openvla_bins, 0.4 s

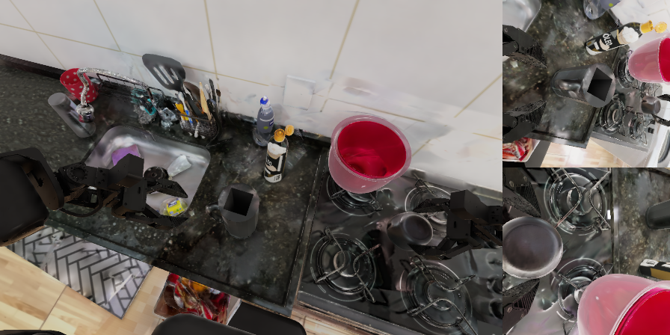R 423 167 705, -45 21 87, 39 -83 41, 93. L -164 101 642, 68 28 68, 13 87 -48, 54. Camera 815, 0 -46 -89

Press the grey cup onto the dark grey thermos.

86 140 76 118 113 90 141 128 128 128 128 128 128 149
